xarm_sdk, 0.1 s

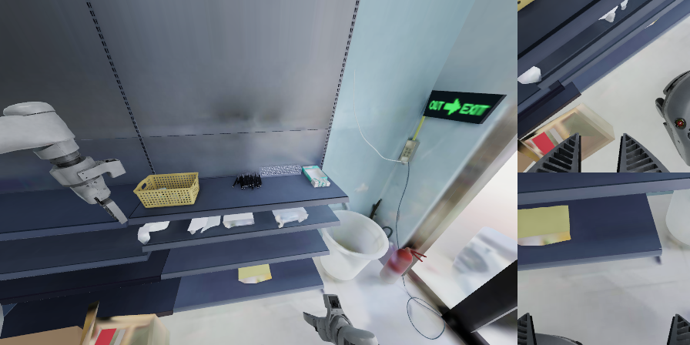R 331 -227 -267, 49 -1 -87, 1 -100 1, 119. L 470 537 165, 9 -5 -99, -47 -88 0, 35. Base. Camera 59 27 593, 86 0 -50, 0 -100 0
right.set_servo_cartesian([330.8, -227.3, -267.4, 179.3, -29.4, 0.8])
right.set_gripper_position(844)
left.set_servo_cartesian([470.3, 537.4, 164.6, 179.8, -6.0, -28.0])
left.set_gripper_position(246)
base.move(0.0, 0.0, 0.0)

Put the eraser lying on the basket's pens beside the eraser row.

right.set_servo_cartesian([330.7, -227.6, -267.5, 179.2, -29.3, 0.7])
left.set_servo_cartesian([470.4, 537.3, 164.5, 179.8, -6.0, -27.9])
left.set_gripper_position(256)
base.move(8.6, 4.5, -0.3)
